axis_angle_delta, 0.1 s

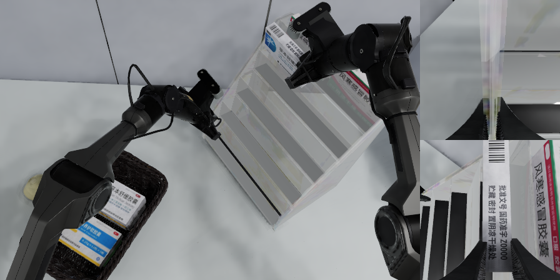R 491 -219 329, 55 18 -81, 56 -81 20, 21. L 521 -43 81, 33 -52 -79, -83 -56 2, 4. Camera -20 -7 897, 50 -3 -86, 1 -100 4

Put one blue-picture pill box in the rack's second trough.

right position: 0.2 -0.2 -2.7; rotation: 0.00 0.97 -0.24 3.7; gripper: 1.9
left gripper: 0.0
